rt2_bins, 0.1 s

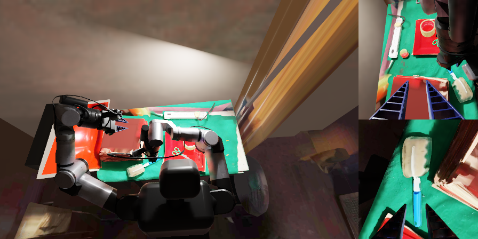R 267 153 94, -17 33 -93, 91 42 -2, 33. L 372 230 326, 16 -67 -72, -98 -3 -20, 31. Camera -83 -23 1159, 49 -2 -87, -6 -100 -1

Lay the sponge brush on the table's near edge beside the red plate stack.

0 128 128 127 128 128 128 171 128 128 128 128 128 128 179
